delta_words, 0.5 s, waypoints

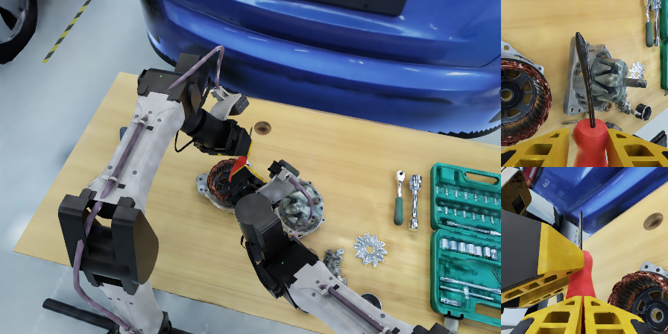R -9 605 319, -18 26 95, 65 76 -8, 0. L -21 604 367, 61 79 1, 74 -57 -36, 24. Camera 824, 0 88 48, 100 0 0

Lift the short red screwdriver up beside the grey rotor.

R left 5 down 10 near 5 tipnear 1 ccw 2 tipright 1 L right 5 up 3 near 2 tipnear 1 tipright 2 close 24
